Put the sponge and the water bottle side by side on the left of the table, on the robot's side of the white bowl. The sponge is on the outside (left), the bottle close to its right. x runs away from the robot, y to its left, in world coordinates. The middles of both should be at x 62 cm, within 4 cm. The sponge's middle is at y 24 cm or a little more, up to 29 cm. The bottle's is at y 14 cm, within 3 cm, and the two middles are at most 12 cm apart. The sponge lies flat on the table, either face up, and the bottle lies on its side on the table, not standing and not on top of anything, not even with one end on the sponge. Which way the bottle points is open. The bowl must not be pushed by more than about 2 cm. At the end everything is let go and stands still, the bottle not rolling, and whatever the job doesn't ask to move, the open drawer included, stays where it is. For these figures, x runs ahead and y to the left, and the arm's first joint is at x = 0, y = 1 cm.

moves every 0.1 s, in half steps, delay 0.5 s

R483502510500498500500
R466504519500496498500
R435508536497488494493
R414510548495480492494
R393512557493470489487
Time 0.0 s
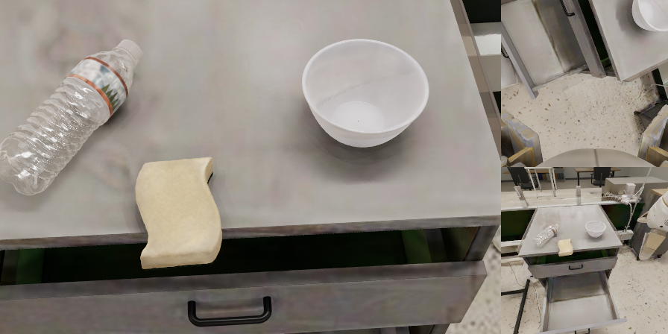C554 R557627317484595527467521408169e557589209

R385514562493464487490
R379514565492456483486
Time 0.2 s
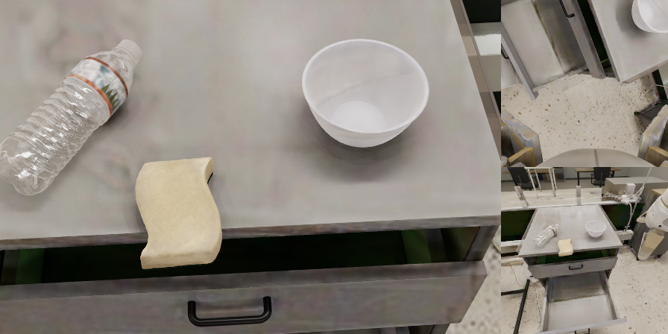C554 R555627318484595527468521408169e557589210

R383514562492452481490
R379514563494448478486
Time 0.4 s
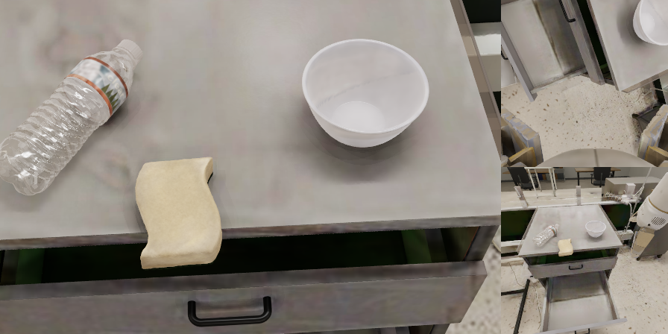C554 R549628322485596526472521406165e557589215

R379516565498446476490
R379516563500444476486
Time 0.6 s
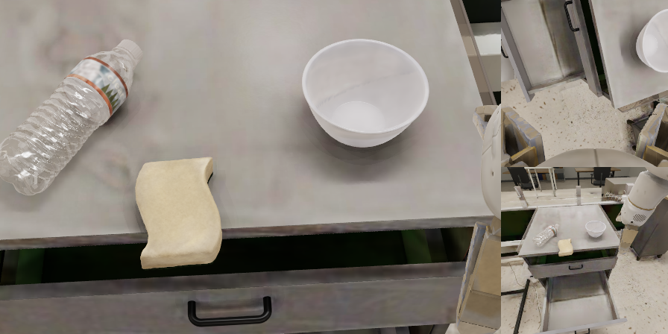C554 R538629328487597522484520403157e557590224

R385514560502446476490
R381510561506446475486
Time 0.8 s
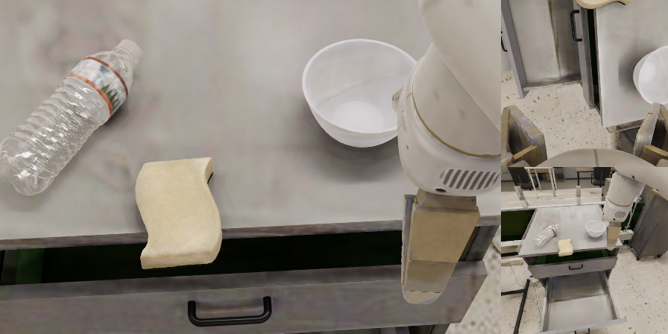C554 R524630335492598516506517402146e553591238

R379512563508446475490
R381514561508450479486
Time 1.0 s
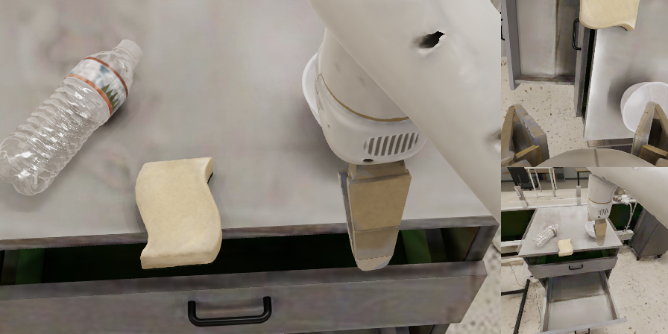C554 R513632342498599514526514405137e548592249

R385516560508454481490
R387518562511460483492
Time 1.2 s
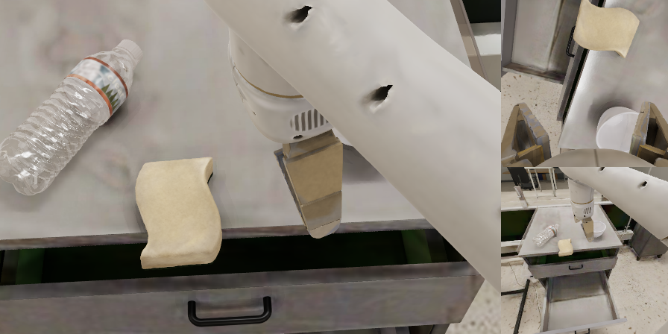C554 R505633347502599515541512410131e543592255

R385520560511464487500e411508544
R396520553507472491500e415506535
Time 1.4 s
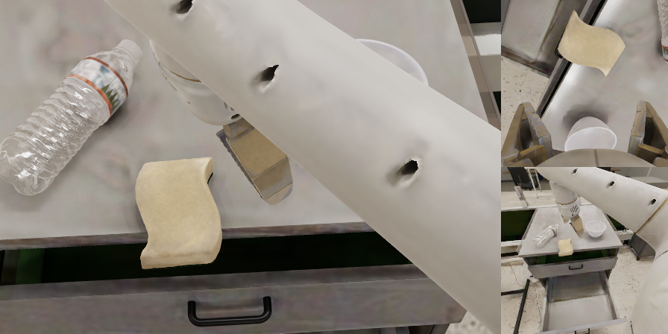C554 R493634353508598518560510420122e535592263

R410518546505482492500
R433520536504488496500
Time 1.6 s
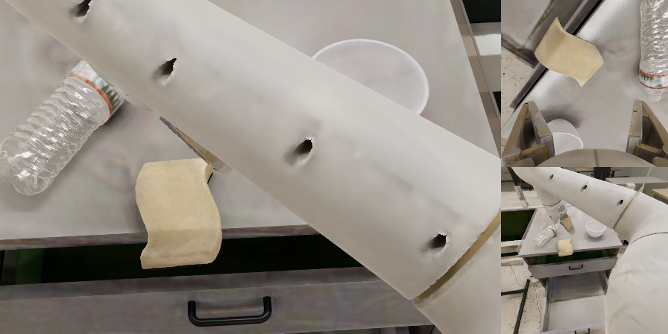C554 R482635360512596523573507433113e527593269

R454522528502492498500
R481510518
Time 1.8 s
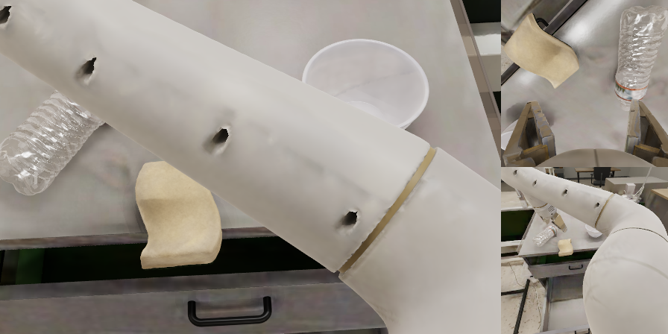C554 R471637366513595529583506444109e519594274

R495504506e484496497
Re491494493
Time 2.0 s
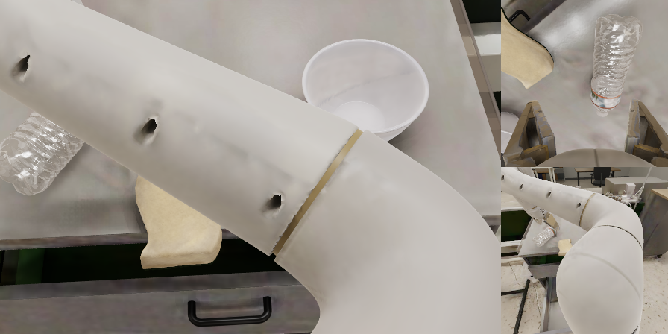C554 R461639372513593533588504452108e511595278

hold
hold
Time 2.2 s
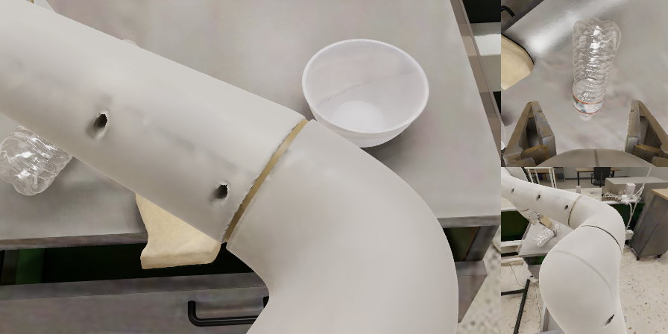C554 R455641375513593534589504456108e506596281

hold
hold
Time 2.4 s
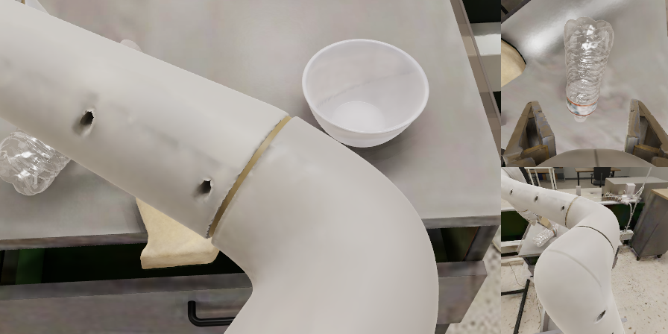C554 R453642376513593535590504456108e504597281

R505520512498500498500
R510540523496502496500
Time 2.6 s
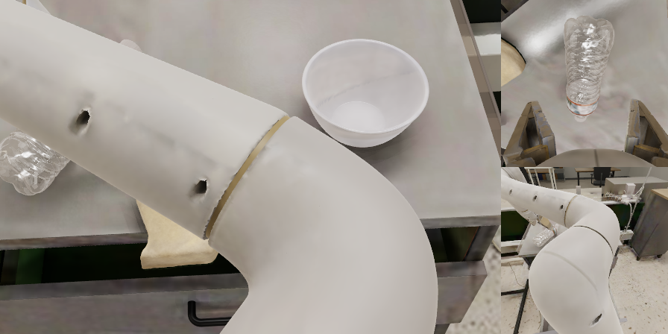C554 R453642376513593535590503456108e503596281

R515558529492504495500
R516564527490502495500
R512556521494502497500e477506508
R509542513e484498497
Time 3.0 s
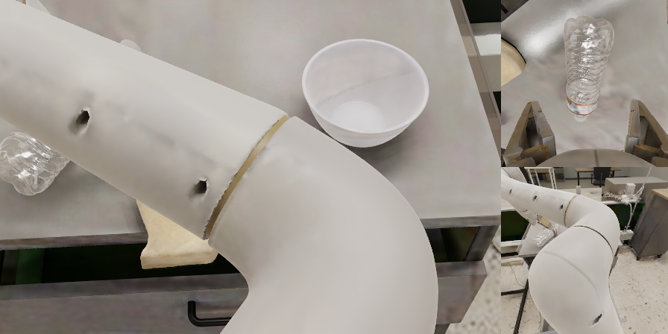C554 R453642377513593535590503456108e503597281

R505526506
R502520504
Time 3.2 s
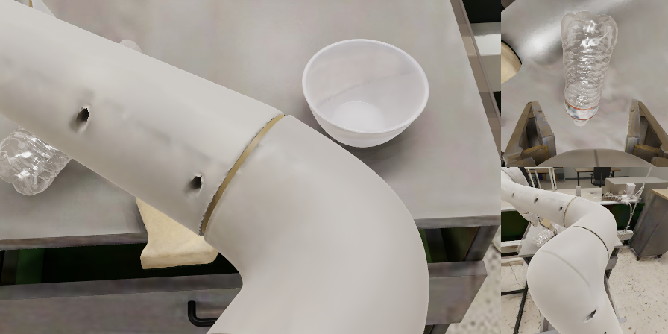C554 R454646379515593533590501456108e502598283

R504512504500500500460
R502506502500500500460
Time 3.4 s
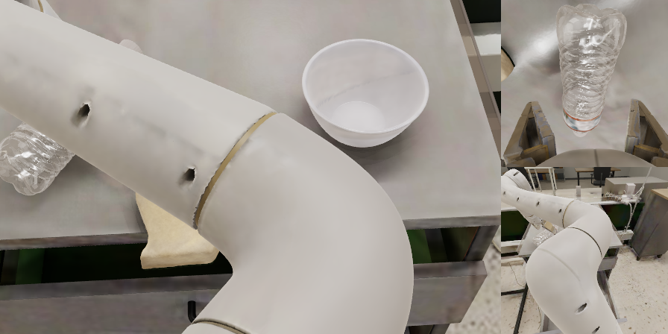C554 R455653381516594530589499455108e500599285

R500502500500500500460
R500502500500500500460
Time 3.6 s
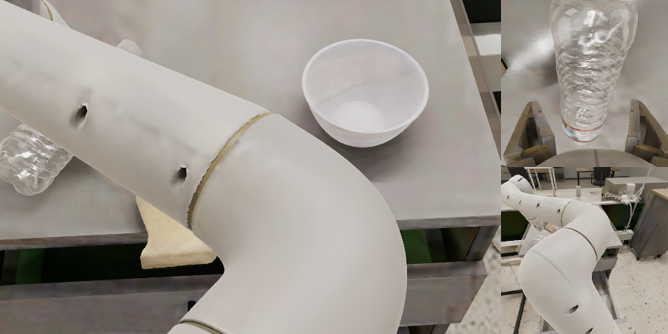C554 R456656383517594529589498455108e498599285

R500502500500500498460
R500502500500500498460
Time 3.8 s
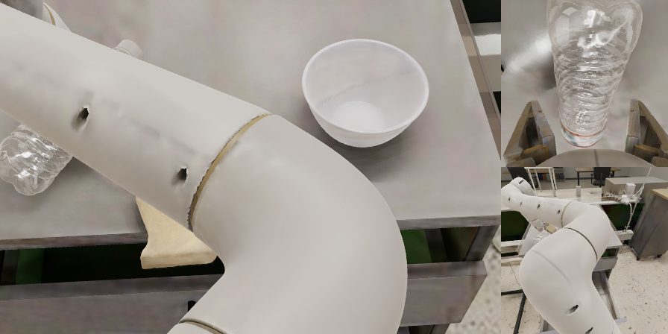C554 R456658383517594529589498455093e498599285

R500502500500500500460
hold
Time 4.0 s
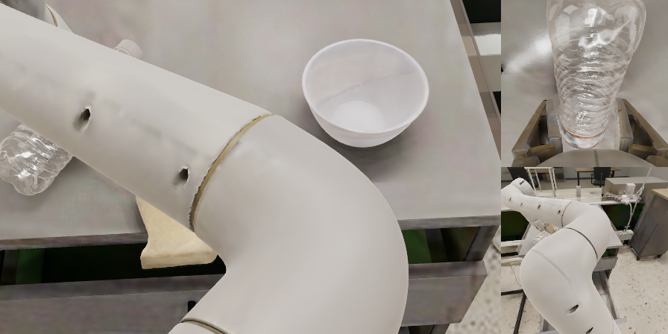C554 R456658383517594529589498455070e498599285

hold
hold
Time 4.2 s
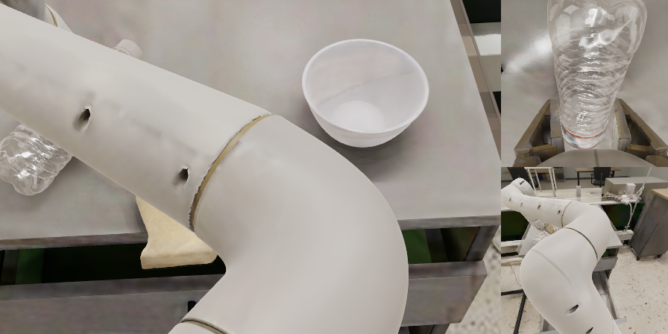C554 R457658383517594529589498455064e498599285

hold
R506478497
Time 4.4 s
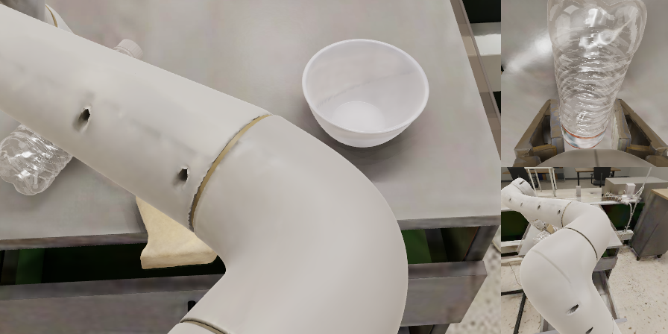C554 R457658383517594529589498455064e498599285

R512456495
R533438485505502508490
R552436475507504511490
R560464475507504511490
R554500477505502510490
R533506485e534484471
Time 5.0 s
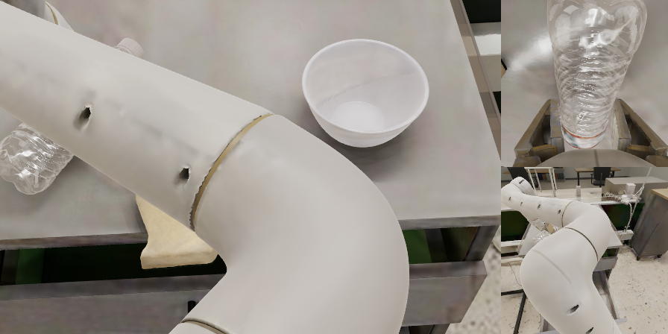C554 R457656383517594529589497455064e499599285

R514496495e507490485
R496496498
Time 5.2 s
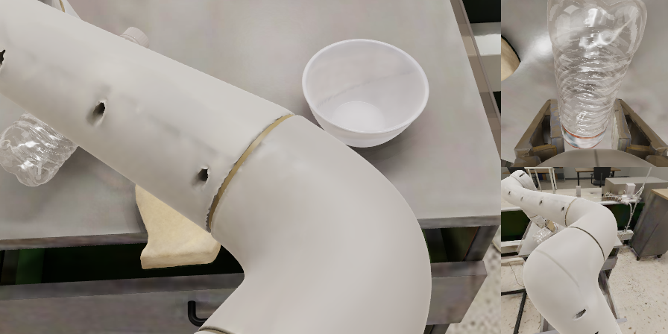C554 R463649380514594531589502454064e505596281

hold
R502496502
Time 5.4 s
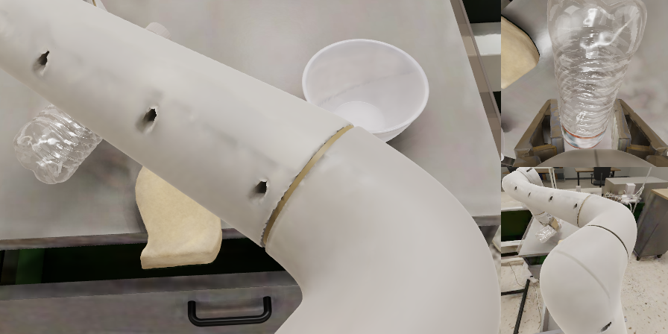C554 R466649378512594532588505454064e510595278

R502496502
hold
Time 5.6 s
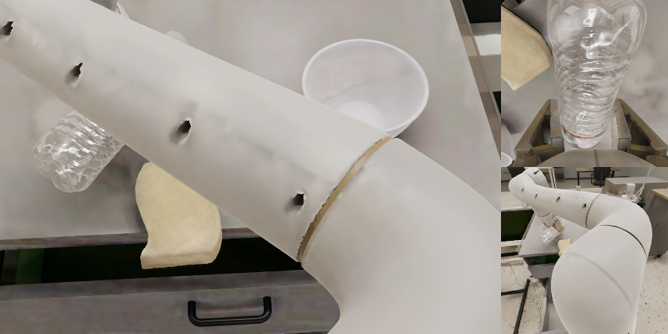C554 R470649377511594532588506453064e513593275

hold
hold
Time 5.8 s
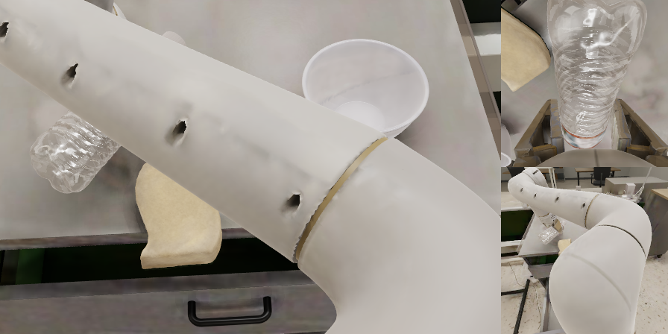C554 R469649377511594533588506453064e513593275

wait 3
R504518498502500502490
R508538495
R510540495
R504532498
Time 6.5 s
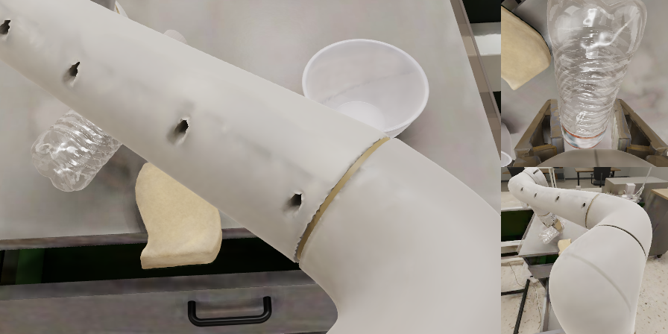C554 R469649377511594533588506453064e513593275

R502524500
R502518500
R502510500500502500523
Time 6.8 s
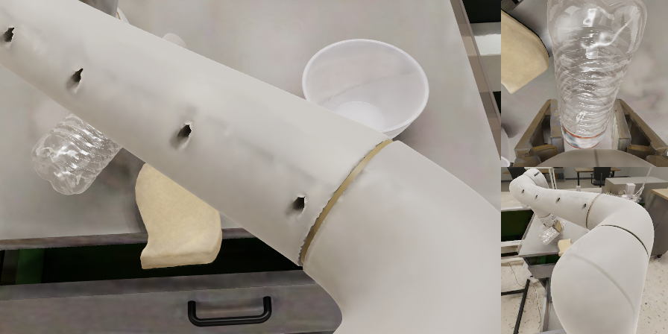C554 R470653377510594533588508453064e514593275

R500506500500502500523
R500502500500500500519
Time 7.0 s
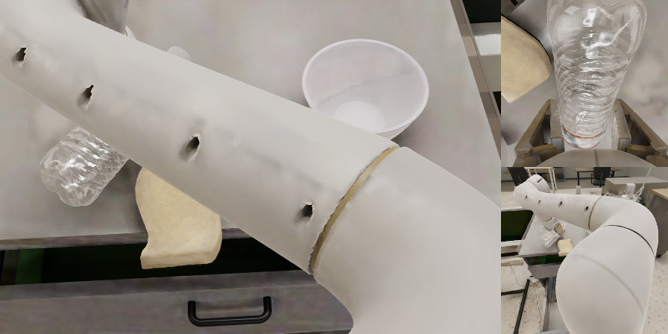C554 R470655377510594533588508453064e515593274

hold
hold
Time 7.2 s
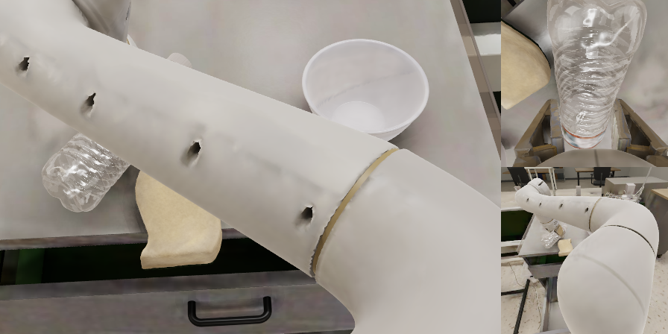C554 R470658377510594534588508453064e515593274

hold
hold
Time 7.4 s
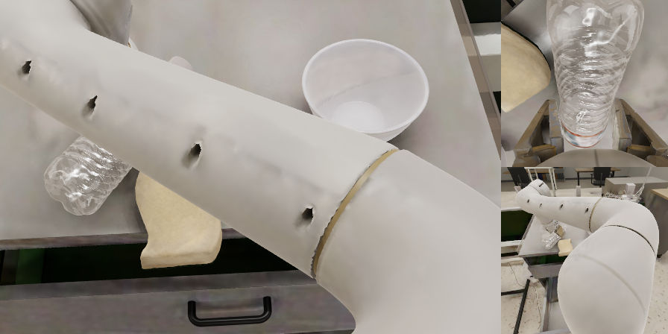C554 R470658377510594533588508453075e515593274

hold
hold
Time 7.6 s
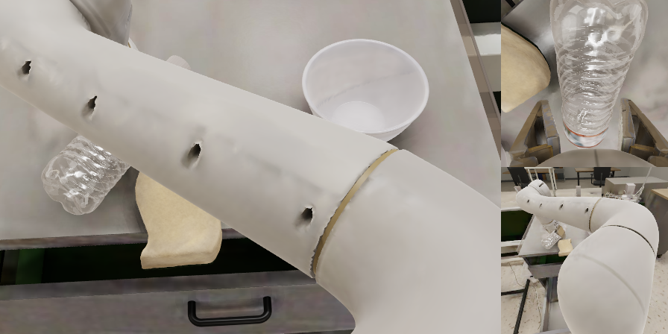C554 R470658377510594533588508453086e515593274

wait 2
R500482500
R500460500
R505434490500488500500
R510418475500476498500
R525428444500460496510
R531448417498444496510
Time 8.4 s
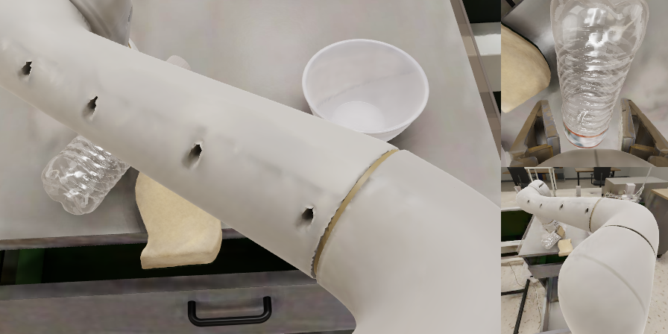C554 R470658376510594533588508453086e515593274

R546472406498440496514
R548486407502442496510
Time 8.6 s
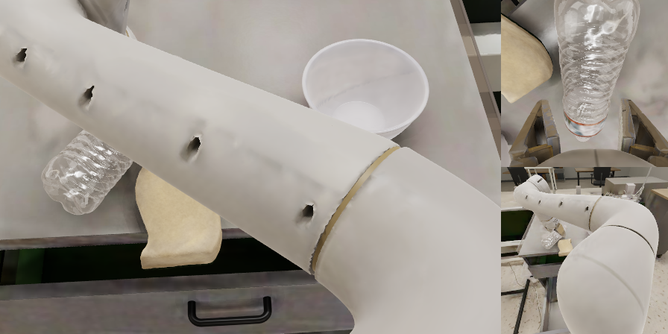C554 R471651376509594533590506457086e516592273

R545506416502452496508
R540518424502462496500
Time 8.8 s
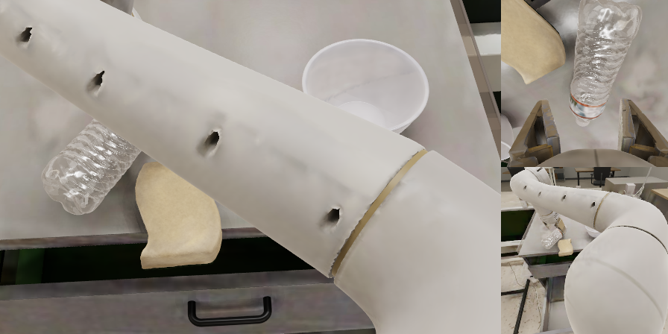C554 R473644371507594534596504471090e521591269

R526530456500476498500
R513536483500488500500
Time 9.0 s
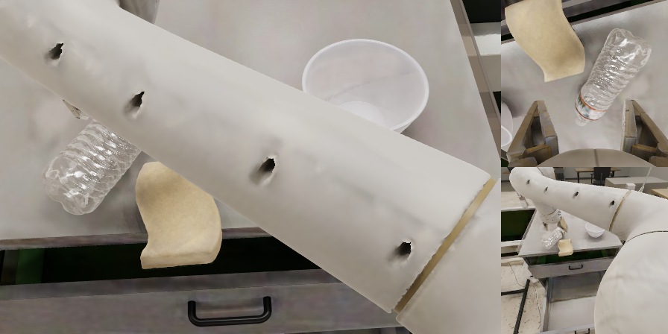C554 R476642364502594533599502488097e528590264

R504524496
R502506496
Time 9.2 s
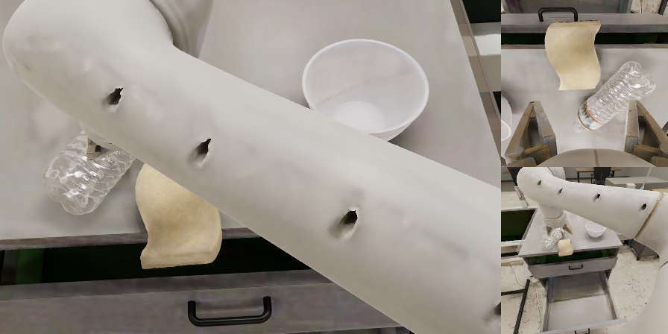C554 R480642355497594534600500509104e537589255

hold
hold
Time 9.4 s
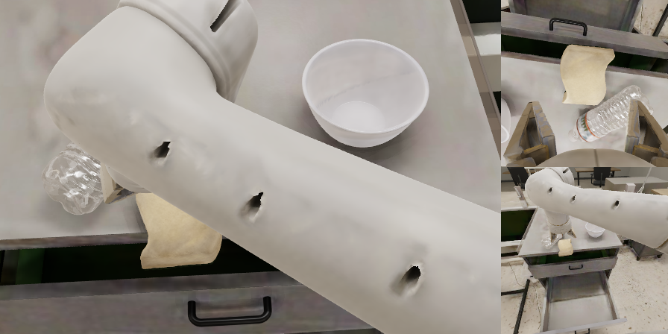C554 R484646348494594533597498524106e544589249

R497524506
R495548512
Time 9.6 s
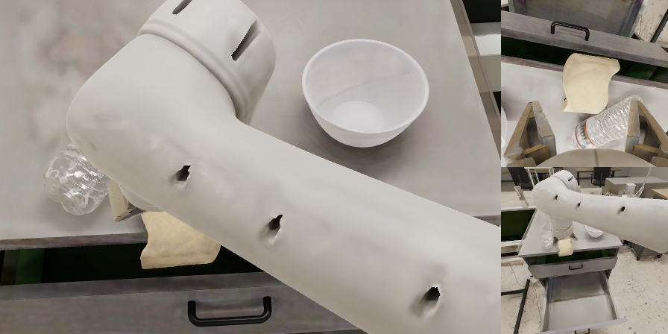C554 R485649347494594533597498526106e545589248

R499554512
R501546512
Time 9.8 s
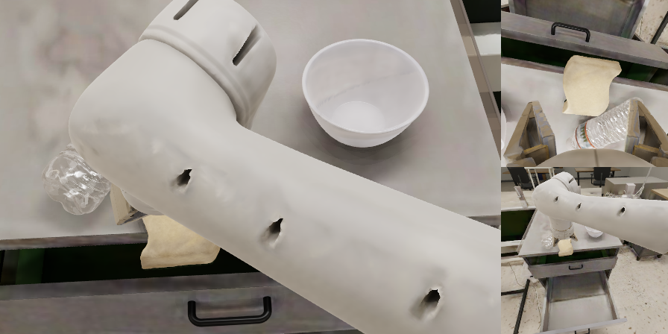C554 R485649347494594533597498526106e545589247

R501534510
R501526508
R503514506500502500460
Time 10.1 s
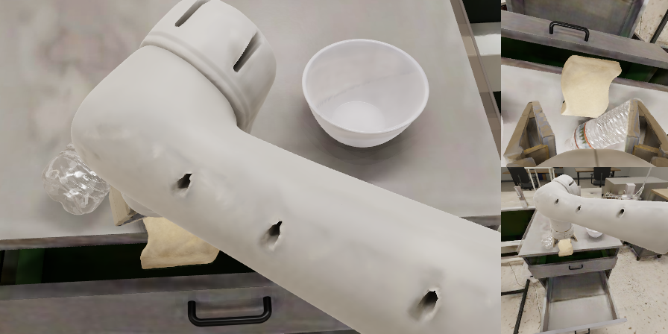C554 R484652348493594534597498526106e544589248

R504504504500502500460
R504500502500500500460
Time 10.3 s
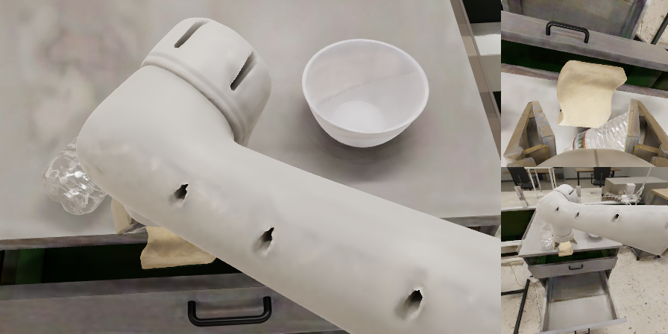C554 R484657349493594533597498526106e543589249

R502500502500500500460
R502500502500502500460
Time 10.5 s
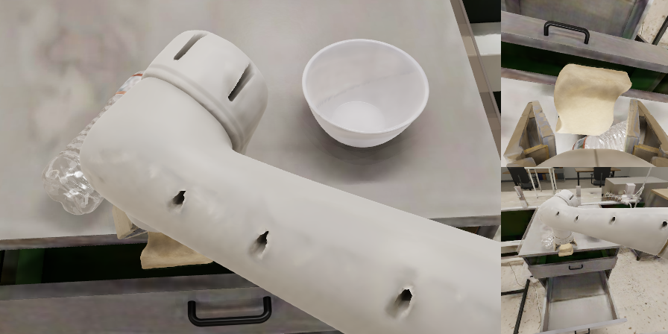C554 R483660350493594533597498526106e543589250

R502500502500502500460
R502500502500500500460
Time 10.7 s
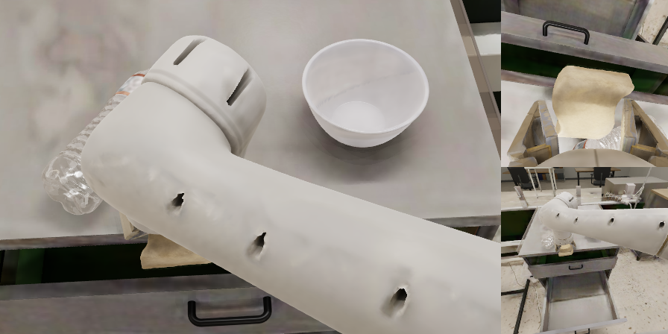C554 R483661351493594533597498526085e542589250

hold
hold
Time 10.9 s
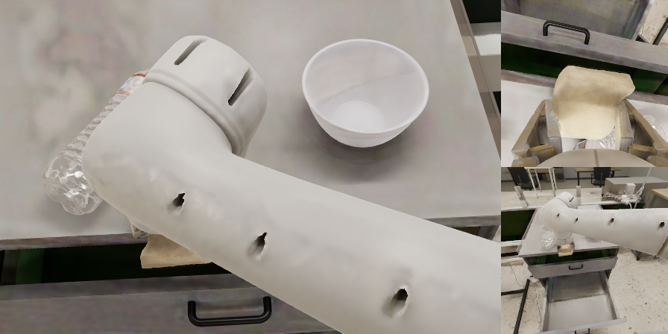C554 R483661351493594533597498526076e542589250

hold
hold
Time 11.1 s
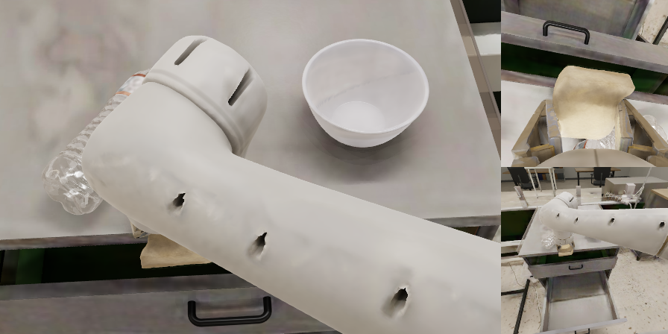C554 R483661351493594533597498526075e542589250

hold
hold
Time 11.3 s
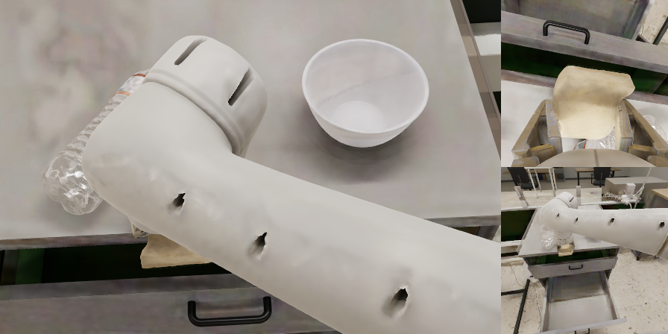C554 R483661351493594533597498526075e542589250

hold
R504486504
R509474507
R511464509
R511460509
R505476506
R500494502
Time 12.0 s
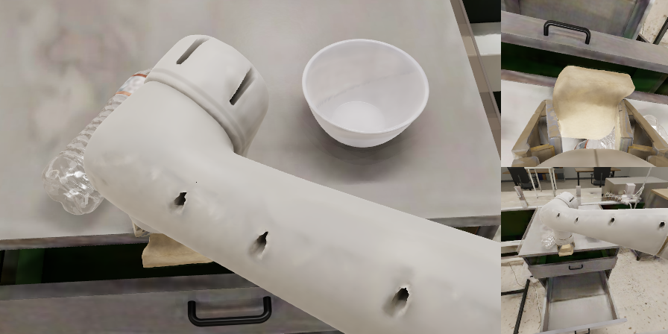C554 R484661351493594533597498526075e542589250

hold
hold
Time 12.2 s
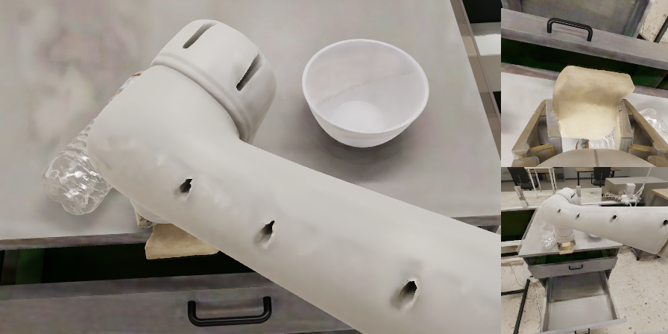C554 R485658352493594533597498526075e543589250

R505478506
R511456511
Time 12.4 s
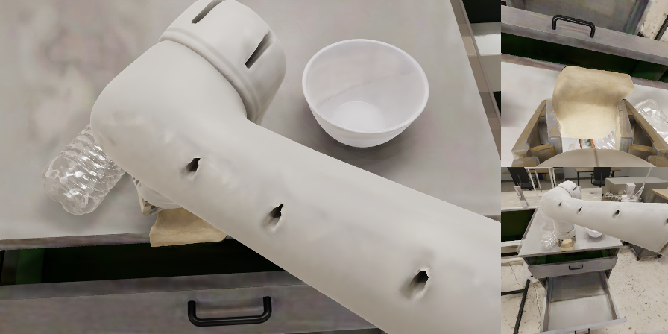C554 R486654353493594533597498526075e543589250

R488436527500504500490
R465428539
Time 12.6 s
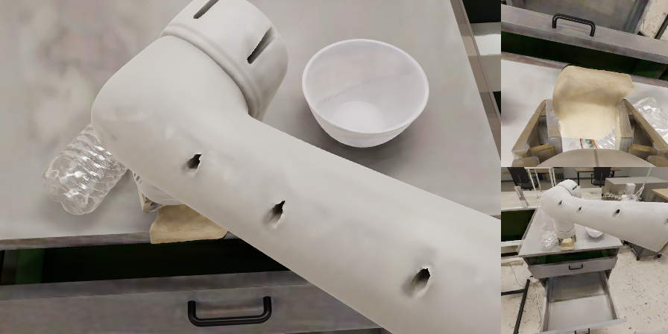C554 R486654353493594533597498526075e543589250

R424448549502508500490
R404472548502514500490
R389492544500520498490
